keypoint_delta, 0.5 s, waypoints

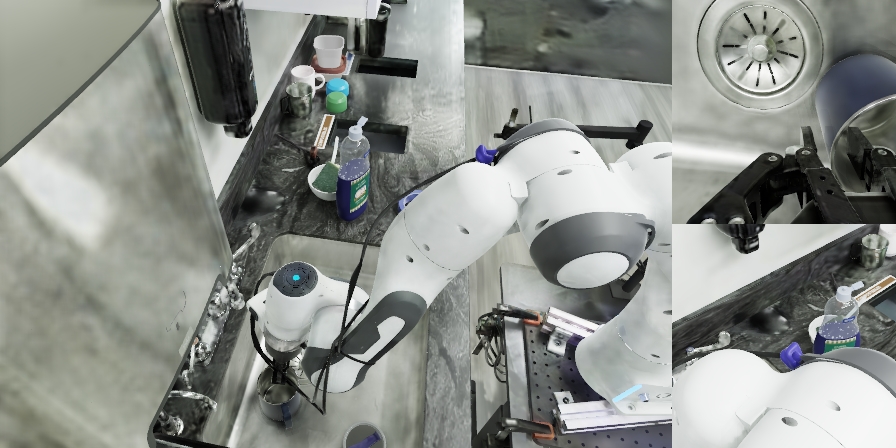R -122 912 400, -17 99 1, -4 0 -100, 30. Camera 992, 0 74 67, 100 0 0

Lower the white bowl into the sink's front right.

R514434543496494515484499533
